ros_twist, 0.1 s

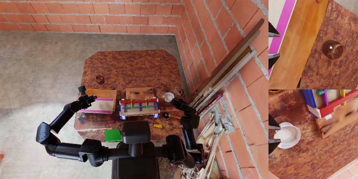R 434 -365 172, 68 25 -69, 71 -47 53, 17. L 501 358 164, 59 -12 -80, 18 -94 28, 32. Camera -90 4 1328, 49 -1 -87, -4 -100 -1

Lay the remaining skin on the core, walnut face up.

right_twist: {linear: {x: 0.000, y: 0.000, z: 0.000}, angular: {x: 0.00, y: 0.00, z: 0.00}}
right_gripper: {position: 0.018}
left_twist: {linear: {x: -0.050, y: -0.008, z: 0.018}, angular: {x: -0.30, y: -0.24, z: 0.38}}
left_gripper: {position: 0.024}
